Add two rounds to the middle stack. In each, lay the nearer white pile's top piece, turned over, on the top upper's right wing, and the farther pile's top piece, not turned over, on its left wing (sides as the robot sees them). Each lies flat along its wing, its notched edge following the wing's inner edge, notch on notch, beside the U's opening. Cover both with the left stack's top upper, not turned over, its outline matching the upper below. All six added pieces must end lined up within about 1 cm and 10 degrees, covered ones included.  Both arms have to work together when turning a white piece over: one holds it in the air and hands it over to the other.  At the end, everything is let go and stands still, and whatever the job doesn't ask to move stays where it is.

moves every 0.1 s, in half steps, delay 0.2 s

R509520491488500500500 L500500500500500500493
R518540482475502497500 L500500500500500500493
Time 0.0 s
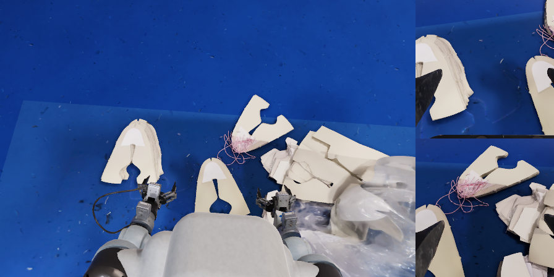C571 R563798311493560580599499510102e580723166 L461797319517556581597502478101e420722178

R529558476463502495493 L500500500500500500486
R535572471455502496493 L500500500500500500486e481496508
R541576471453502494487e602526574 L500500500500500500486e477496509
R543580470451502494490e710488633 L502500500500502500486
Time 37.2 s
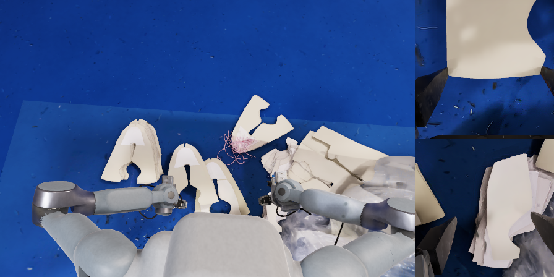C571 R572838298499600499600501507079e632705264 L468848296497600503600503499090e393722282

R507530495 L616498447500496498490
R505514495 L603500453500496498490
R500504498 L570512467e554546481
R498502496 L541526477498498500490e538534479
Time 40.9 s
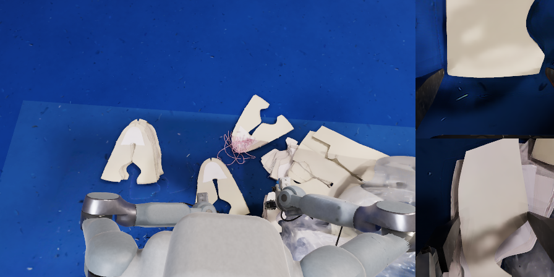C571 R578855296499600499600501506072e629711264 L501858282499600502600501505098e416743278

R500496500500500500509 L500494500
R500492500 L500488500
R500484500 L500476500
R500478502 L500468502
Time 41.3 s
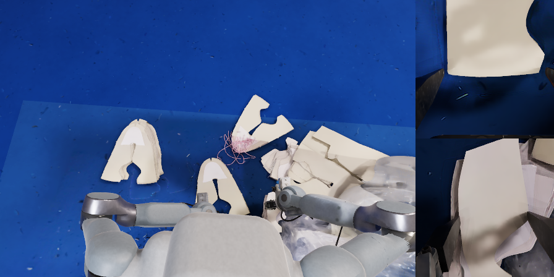C571 R578854296499600499600501506072e629711263 L501858281499600502600501505098e416743278

R498472502 L503456506502500500495
R498468502 L505448505502500500495
R496480502 L505466505502500498495
R496492502 L505488505
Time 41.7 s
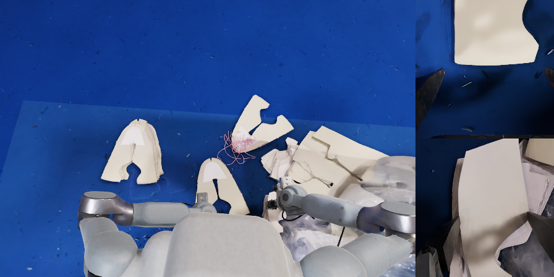C571 R578850295500600499600500506072e631709262 L500851281498600502600502504096e414741279

L500498504
L500498504
L500498504
L500498504
L500498504
L500498504
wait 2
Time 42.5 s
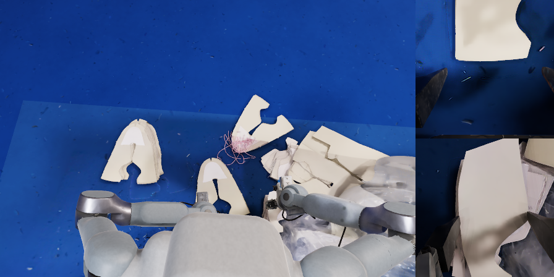C571 R577848296499600499600501506072e632707262 L501848281499600503600501504093e413740279

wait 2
R500480502503500512507 L500482500500504488495
R498460502507500523500 L502464500503510475495
R498436502513500537500 L500440502505516461494
R484422504514498549500 L506422501506520449494
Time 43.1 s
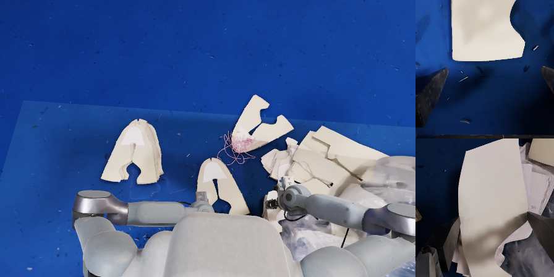C571 R577846296493600500600507506072e634704259 L501846282505600504600495503091e408737279

R475420509514498551500 L501416508505522447494
R466426516516498550500 L502420514505522447494e408412461
R450438522516498550500 L503424526507520447494e429424463
R448450523514498549500 L498432532505518447494
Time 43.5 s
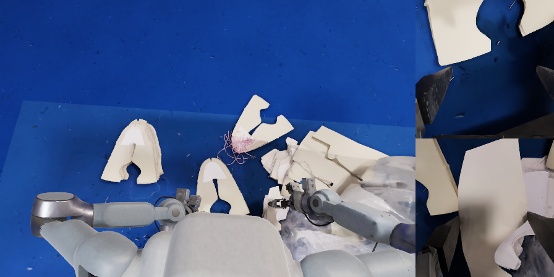C571 R571830297458590510591541510072e641692247 L503830284542591505590459487083e388722274

R442460521514498549500 L498442545506520449494
R440466522514498551500 L494450561508518451494
R438470522512498551500e480560517 L499458569508518451494
R438472524512498549500e474570517 L500464568508518451494
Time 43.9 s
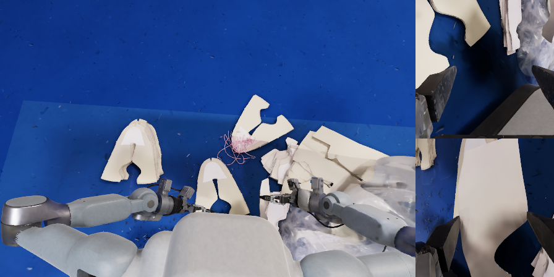C571 R558817303427566519569570518072e641693246 L505813290576566499563427472076e379710270

R438470524514500549500 L524472560508518451494
R436470524514500549500 L544478547508518451494
R442476519512498545500 L555492523506518455494e582588528
R448480519511498541500 L556502509505516459494e591590519
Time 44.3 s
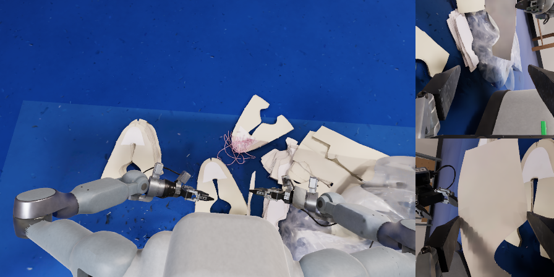C571 R543808309408531523537589527072e635706250 L509802300594532489525412461068e385716275

R464488515508500529500 L542510501502510468494
R473494511505500522500 L530516496501506478494
R489498505503500512500 L510516499501502492494
R498506500 L502514500
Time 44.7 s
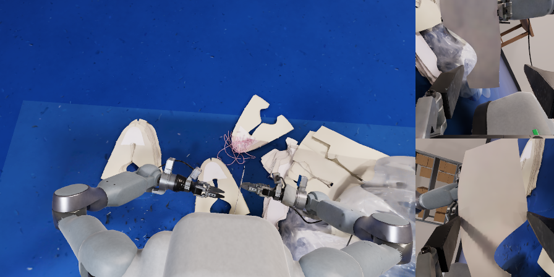C571 R533802312403503523511593534072e626720256 L520799301598504478494411456061e401731280

R504506498 L498506498
R502504498 L500504498
hold
R500502496
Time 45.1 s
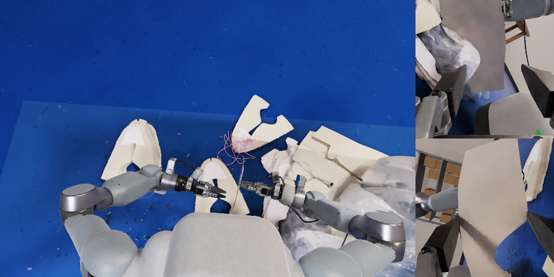C571 R532802313403500523509593535072e624723257 L521801302598502478492411455057e404734281

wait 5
L517500494500500500495
L531500490500498500495
L537496487500500500495
L531496490500500500495
L523496493500498500495
L517496494498498498495
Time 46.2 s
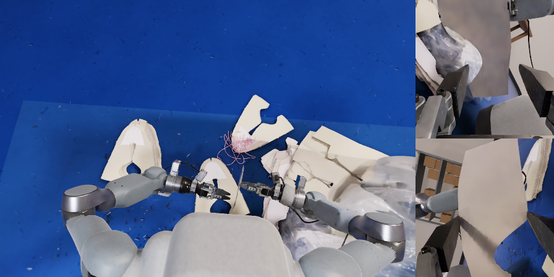C571 R532802313403500523509593535072e624723257 L526802300598503479493411455051e406735280

L514494496498500498495
L514496498
L514496498
L516496498
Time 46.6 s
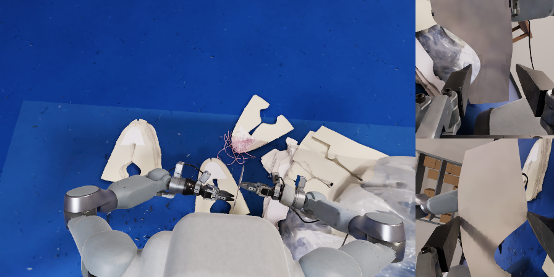C571 R532802313403500523509593535072e624723257 L529802299598503479494410456045e407736280

L514496498
L508496499500500500495
L504496500500500500495
L502496500500500498495
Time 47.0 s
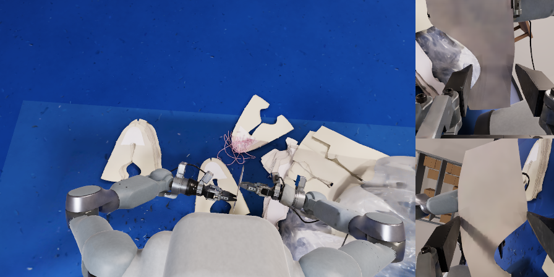C571 R532802313403500523509593535072e624723257 L531802298598503479494410456044e408736280

L500498502500500498495
L500498502500500500495
L502498502500500500495
L502496500500500500495
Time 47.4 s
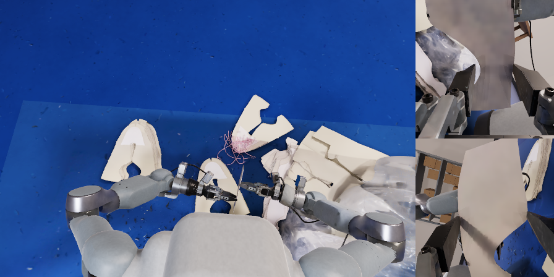C571 R532802313403500523509593535072e624723257 L531802298598503479494410456037e408736280

L498498502500500500495
L500498502500500500495
L500498502500500500495
L500498502502500500495
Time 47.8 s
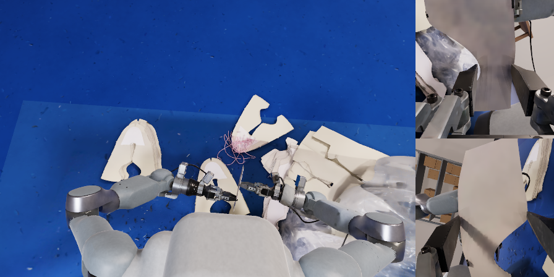C571 R532802313403500523508593535072e624723257 L532802298598503479494410456034e408736280

L500498502502500500508
hold
hold
hold
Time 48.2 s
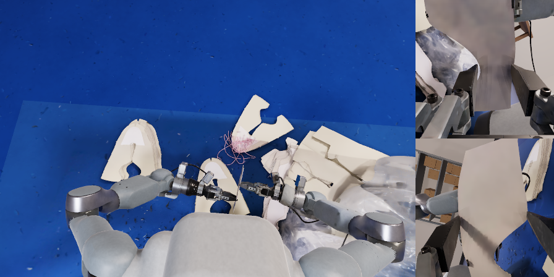C571 R532802313403500523508593536072e624723257 L532802298598503479494410456034e408736280

R500502500500500498514
R500502500500500498513
R502500500500500500509
hold
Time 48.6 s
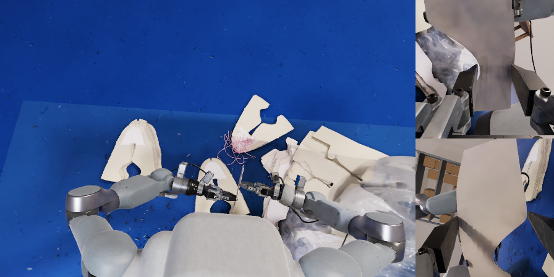C571 R532802313403500523509593535078e624723257 L532801298598503479494411455034e407736280

hold
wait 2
R516500496
R531498492
R559504485510490483500 L500514498496494513500
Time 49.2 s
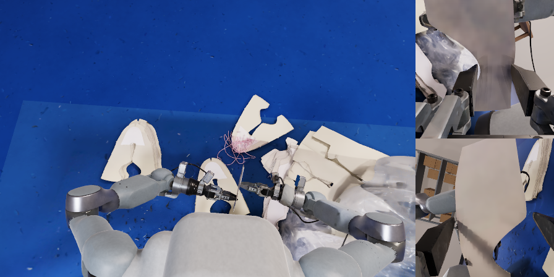C571 R532802313403500523508593536084e625722256 L532801298598503479493411455034e407736280

R576508480520480463500 L502528500493488525500
R586504495525476457507 L505536493491484537500
R579502502525476459507 L509540493490480548500
R574512509525476459507e527448491 L511536489490478550500
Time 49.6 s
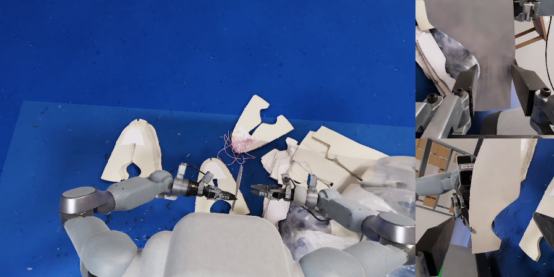C571 R545805309402516514521587545084e630714255 L532807300597517486510410458034e403734279

R574520515527474458500e521458491 L514534486488478548500
R568524530527476458500 L514536486488478548500e499514472
R564528540527476458500 L515538488490478550500e517528476
R558534543525474459500 L517536490488478550500
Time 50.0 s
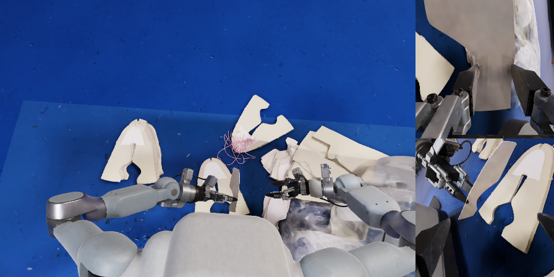C571 R562810309411545501535568564092e636704255 L532819300585553499551419471034e398732275

R552540546525474457500 L519536490488478550500
R547542551525476457506 L514538496490478550500
R540540549525474459506 L513542494490478548500
R540544545525474459507 L510546497488478550500e611558498
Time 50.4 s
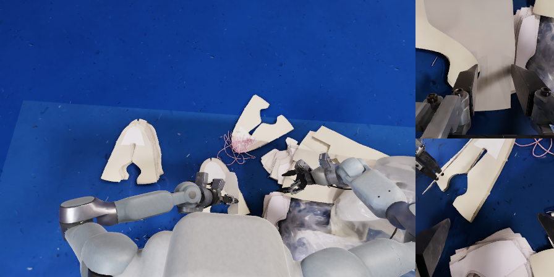C571 R576819317431572497540542582092e637699258 L533830300556582506582444489034e406739273

R540548545523474459500 L506550499488476552500e627554500
R529556539523474459500e486516520 L506548499490476548500
R519564538525474459500e482524520 L502546498490480546500
R499566524522476463500 L497536504492484535500
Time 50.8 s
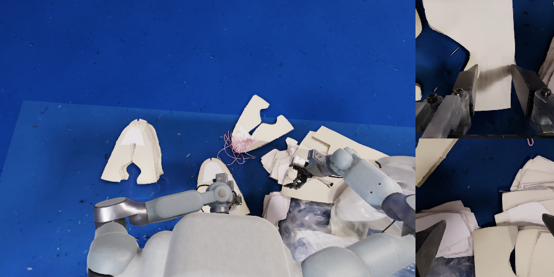C571 R587830327458591501533514594100e635698263 L534840299522597506597478507034e428749274

R489566511518478466500 L497528504495488525500
R484552502513482474500 L492518503498494514500
R483540496508486483500 L498506502e508488529
R490520497505494491500 Le498486529
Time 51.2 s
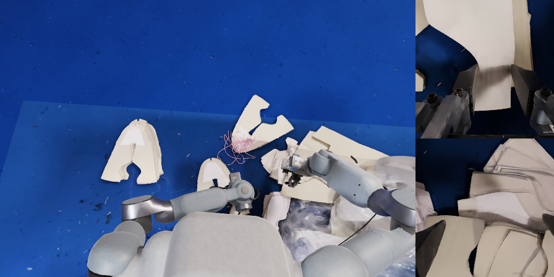C571 R590843333484598512518491598100e631702268 L534847299499600502598501518034e446752276

R491506495 L495500509
R496500499 L497502504
hold
hold
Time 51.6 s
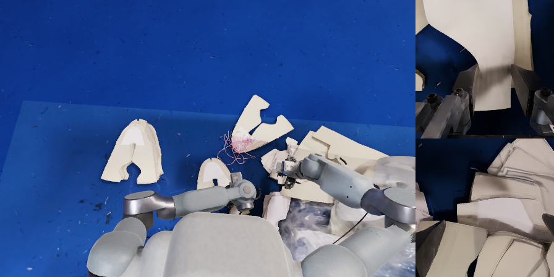C571 R588846333489598515513487598100e629705270 L534847299498600501598502518034e447751279

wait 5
R500518500498498500500 L500514500
R500532502496496500500 L500526500
R504534501 L498530498
R508528503498498500500 L501524496
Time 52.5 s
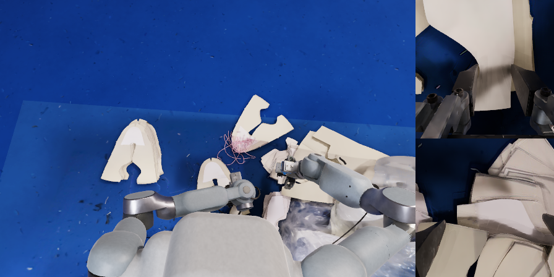C571 R587848333488598514512488598100e629706270 L534849300498600502598502519034e447750279

R508524501 L501520496498502500500e506494515
R504514501 L501510496e502490520
R502512500 L500506504
R500514502 L502506502
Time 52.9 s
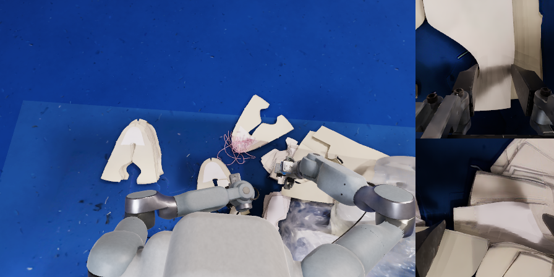C571 R588853333488598512511489599100e626709273 L534854299498600501598502518034e448750280

R498516502 L502508498
R500510502 L504506498
R500510502 L504502498
R500512504 L504500498e502492516
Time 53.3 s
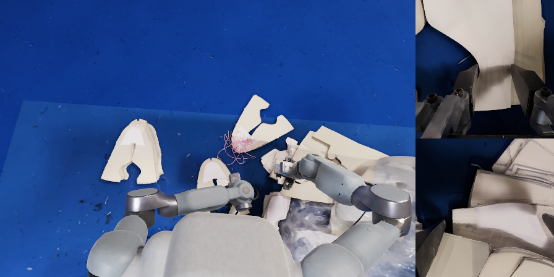C571 R588855333488599512511489599100e624711273 L534855300498600501598502518034e448749281

R498508502500500500495 L503500496500502500514e500492516
R500502502500500500495 L500498504502502500513
R500500502500500500495 L502500502502500500509
R500500502500500500495 L501500496
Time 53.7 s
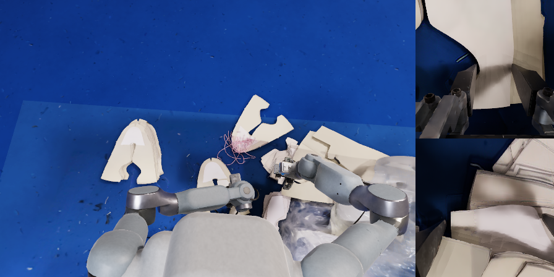C571 R588857333488599512510489599098e623712274 L534856299498600501598502518040e449749283

R500500502500500500495 L501500496
R500500502500500500495
R500500500500500500495
R500500500500500500495
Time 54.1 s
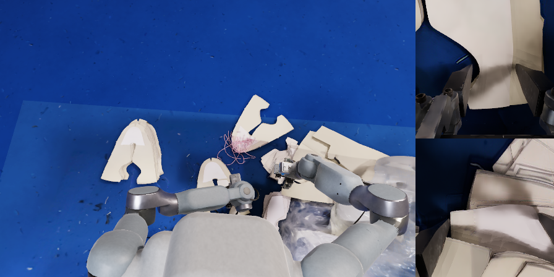C571 R588857333488599512510489599092e623712274 L534856299498600501598502518045e449749283

R500500500500500500495
R498500500500500500495
R498500502500500500495
R500500502500500500508
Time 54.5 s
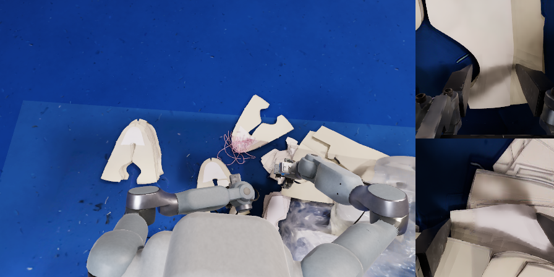C571 R588857333488599512510489599089e623712274 L534856299498600502598502518045e449749283

hold
hold
hold
R500500500500500500514
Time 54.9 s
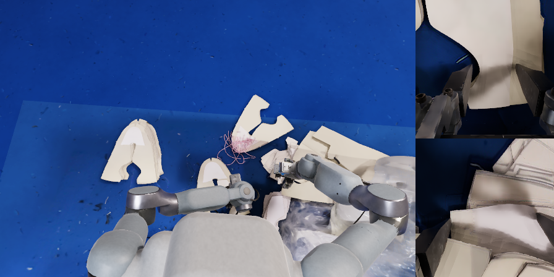C571 R588857333488599512510489599089e623712274 L534856299498600502598502518045e449749283

R500500500500500500506
hold
hold
hold
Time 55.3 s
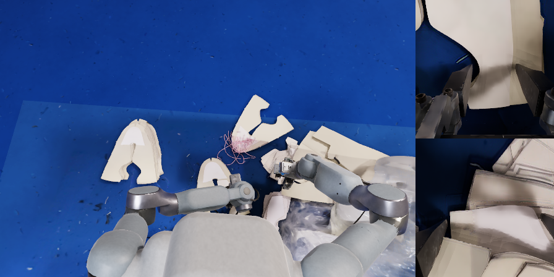C571 R588857334488599512510489599097e623712274 L534856299498600502598502518045e449749283

hold
R498500500502502500500
R498498500504504500500
R498500496
R498504496
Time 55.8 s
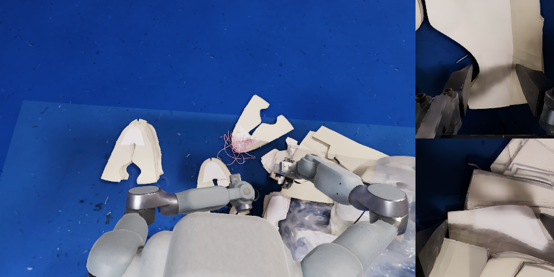C571 R588857334488598513511488599096e623712274 L534856299498600502598502518045e449749283

R498502500502500500495
R498500502502500500495
R500500500502500500495
R500500500502500500495
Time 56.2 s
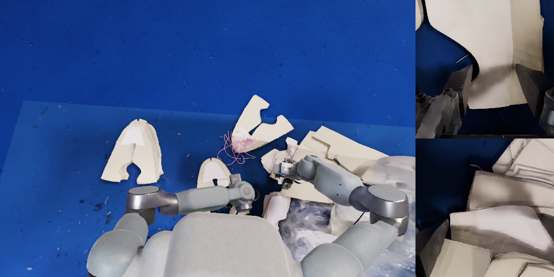C571 R588857334488598513512488599093e624712274 L534856299498600502598502518045e449749283

R500500500500500500495
R500500500500500500495
R500500500500502500495
R500500500500502500495
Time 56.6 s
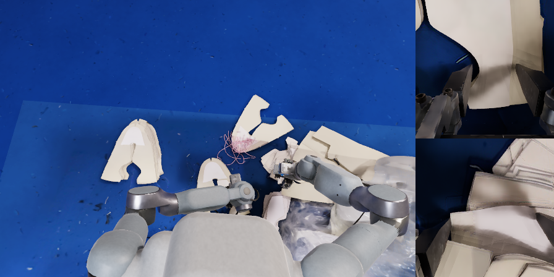C571 R588857333488598514511488599089e624712273 L534856299498600502598502518045e449749283

R500500500500500500508
hold
hold
hold
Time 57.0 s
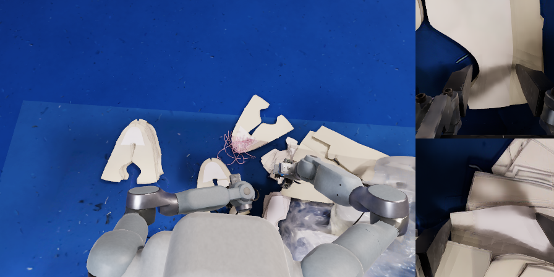C571 R588857334488598514512488599088e624712273 L534856299498600502598502518045e449749283

hold
R502496500 L500484500
R502492500 L500468500
R488488501 L486426504500504500508
R474486505 L469394510500508500508
R458486505 L436416524502510498510
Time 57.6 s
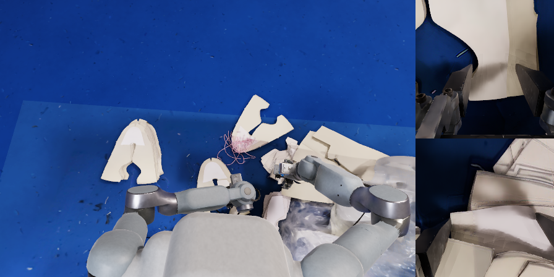C571 R588857333489598514512488599088e624712273 L534851299497600501599503517046e446748284

R453486508 L405452528501510496506
R445486511 L372484528500508500508e383456513
R447488513 L377492530500508500506e390452508
R449486512 L377494531502510500509
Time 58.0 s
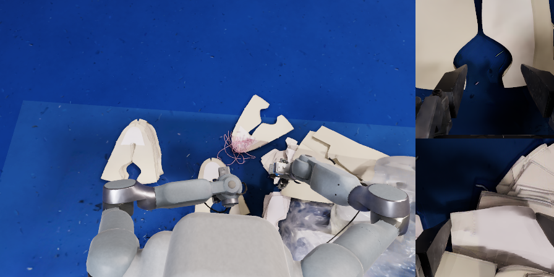C571 R581855333489599513512488599088e624711274 L518837302498600501599502511057e429742287

R451482510 L374496528500508500506
R457476509 L374498526500508502508
R465472508 L376496528502508502506
R475476509 L375496530502508500508
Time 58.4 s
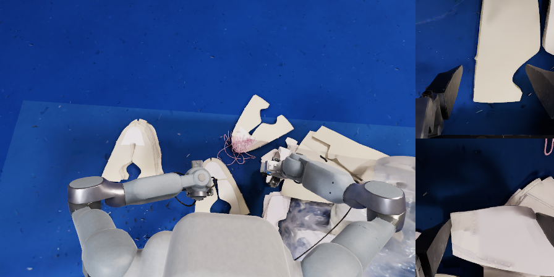C571 R572852334489599513512488599088e622712276 L493837308498600501600502504066e408732287

R481480508 L371498528500508502506
R492490503 L369498529500508502508e431446462
R496494502 L372498528500508502506e439446461
L369500529500506502508
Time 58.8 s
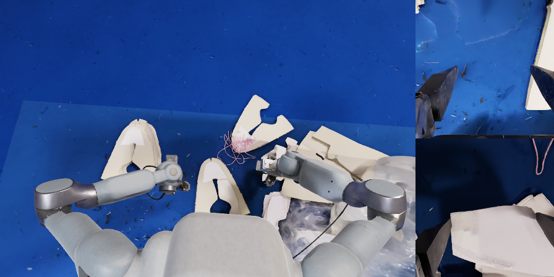C571 R568848335488598514511488599088e622711277 L468836314499600502600501498075e391720282

L369500529500508502506
R500498504 L363500531500508502508
R500498504 L365500531500506502506
L363500529500506504508
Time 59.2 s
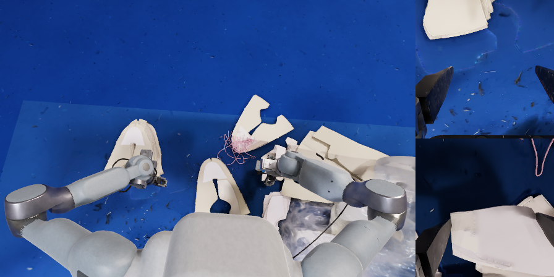C571 R567848335488598514511488599088e622711277 L443836319500600502600500490083e380709275

L365500529500506504506
L362500527500506504509
R500500500500500500506 L360500528499506504506e487454506
L372510526499506504507e496468517
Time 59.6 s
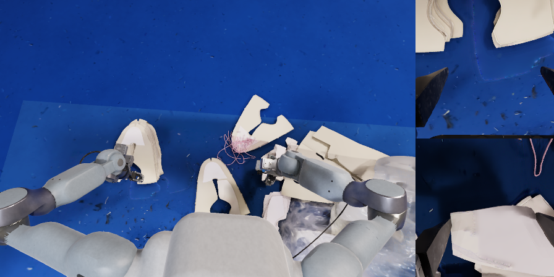C571 R567848336488598514512488599088e622711277 L418836325500600503599500484092e375700271

L384520525500506504500
L427536511
L462548503500500504500
L492534499
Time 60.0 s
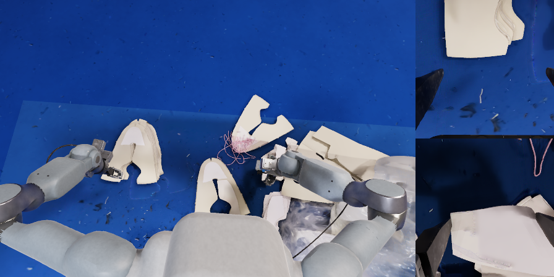C571 R567848336488598514512488599088e622711277 L396839330499600503598501479100e374695273

L491512493e505500511
L488500498e501494506
L492500499
L494500499
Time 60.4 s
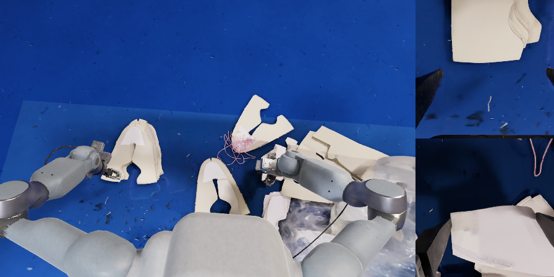C571 R567848336488598514512488599088e622711277 L394844330499600503598502479100e376698275

L494500499
L494500499
L494500499
hold
hold
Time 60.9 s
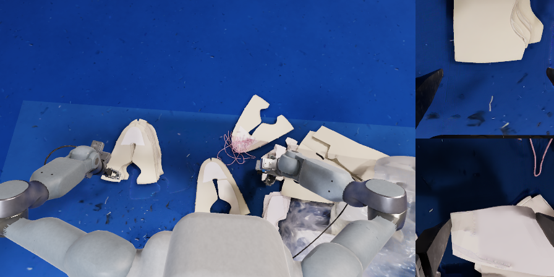C571 R567848336488598514512488599088e622711277 L394844330498600503598502479100e376697275

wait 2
R492496497500512500500
R483494494500524500500
R464492486499534504500
R457492481499544504500
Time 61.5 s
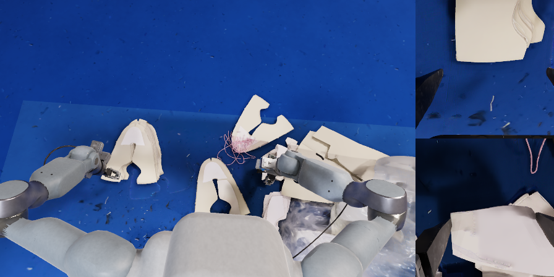C571 R567847336490598515518487598088e622712276 L393844330498600503598502479100e375697275

R456492483499548504500
R451492480497548504500
R449492482499546504500
R458490487500544500500
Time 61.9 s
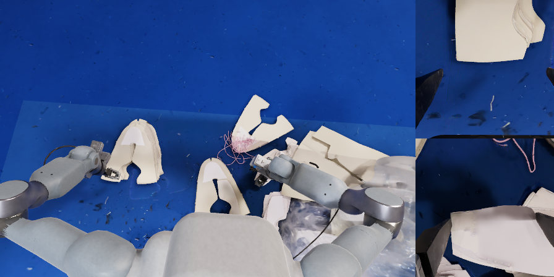C571 R560846333493598516550489586088e621716273 L393844330498600503598502479100e375697275

R458492485498544502500e481514510
R454494484498546502500
R454496484498546502500
R447496480499546506500e475534495
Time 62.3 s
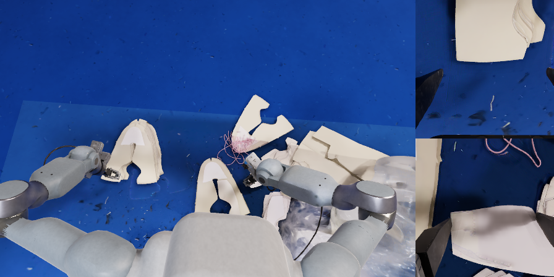C571 R553844331498599517577491563088e618717277 L393844330498600503598502479100e375697275

R451498482499548506500e472526505
R456498485498546502500
R456500483498548502500
R451502482499548504500
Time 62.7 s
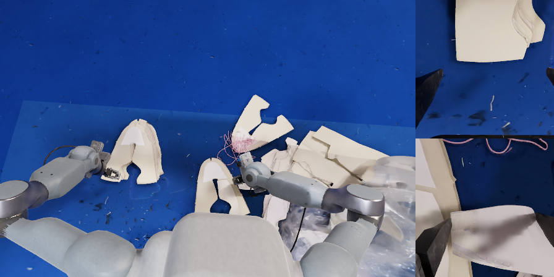C571 R544843328502599516594493532088e612724276 L393844330498600503598502479100e375697275

R455504481498548502500
R458504483498548502500
R458506483499548504500
R460506483499550504500
